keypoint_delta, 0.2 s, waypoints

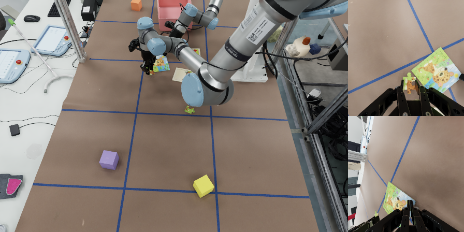R -37 998 1162, -50 82 -29, 71 58 41, 5. L -122 971 981, 0 100 0, 45 0 89, 38. Camera 1017, 2 82 57, 100 -2 0

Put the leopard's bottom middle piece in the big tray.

R501502501500502502500501502 L494504570492499459510499542
